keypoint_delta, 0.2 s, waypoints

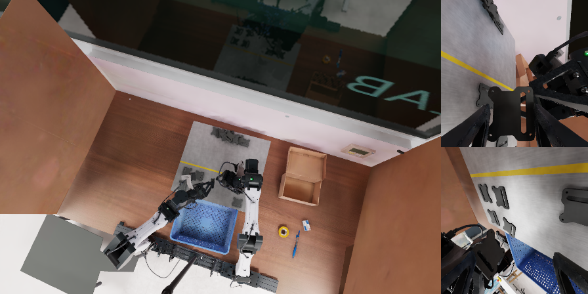R -3 1256 174, -73 68 8, 61 70 -37, 77. L -64 1249 168, 80 27 54, 39 -91 -12, 42. Camera 1475, -1 96 27, 100 1 0

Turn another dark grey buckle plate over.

R507503495513497546452461451 L497522505494491498539417483
